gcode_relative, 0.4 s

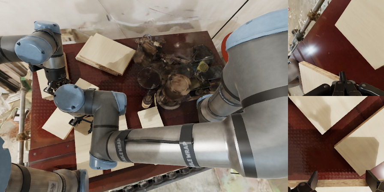R 278 167 79, 12 13 -98, -77 64 -1, 88. L 365 266 97, -54 23 -81, 63 -52 -57, 0. Camera 88 0 747, 31 -18 -93, -23 -97 11

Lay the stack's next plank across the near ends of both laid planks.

T1 G91 G1 X-21.4 Y-4.7 Z-2.5 A0.3 B-0.1 C-3.4 S87.6
T2 G91 G1 X-16.2 Y-10.6 Z-3.1 A-0.2 B-0.2 C-3.6 S0.0
